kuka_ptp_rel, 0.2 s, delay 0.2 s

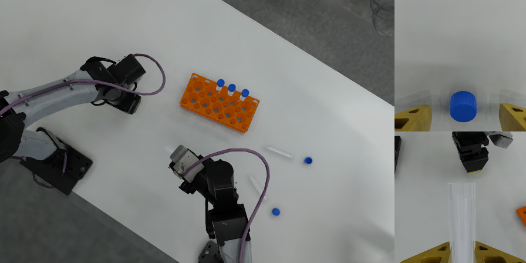R joints 44 73 42 -8 -31 -23, 191 -8 159, 11 83 -54, 99 -13 0, 13. L joints -17 93 50 -47 0 -24, 240 237 20, 0 0 -100, 12 -99 0, 52. Camera 211 -50 971, 8 5 -100, 55 -84 0

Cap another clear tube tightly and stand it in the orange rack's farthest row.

R: GRIP(0.0)
L: PTP_REL {A1 0.06, A2 0.01, A3 0.05, A4 0.01, A5 0.00, A6 0.03}
L: GRIP(52.3)
